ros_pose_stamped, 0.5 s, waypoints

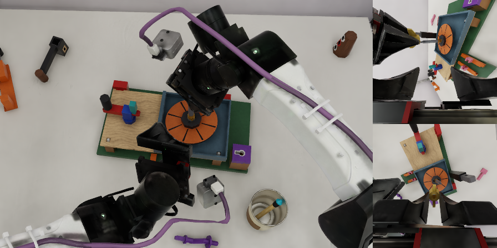R 367 -28 204, 29 42 -86, 87 -49 6, 27. L 282 36 167, 84 -39 -39, -45 -9 -89, 91. Camera -12 22 863, 44 -4 -90, -1 -100 4
right_pose: {position: {x: 0.3667, y: -0.0280, z: 0.2037}, orientation: {x: -0.828, y: -0.493, z: -0.244, w: 0.110}}
right_gripper: {position: 0.0270}
left_pose: {position: {x: 0.2822, y: 0.0357, z: 0.1669}, orientation: {x: -0.540, y: 0.634, z: -0.503, w: 0.231}}
left_gripper: {position: 0.0907}

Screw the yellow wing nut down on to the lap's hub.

right_pose: {position: {x: 0.3665, y: -0.0294, z: 0.2056}, orientation: {x: -0.829, y: -0.491, z: -0.245, w: 0.109}}
right_gripper: {position: 0.0000}
left_pose: {position: {x: 0.2816, y: 0.0365, z: 0.1613}, orientation: {x: -0.536, y: 0.639, z: -0.497, w: 0.239}}
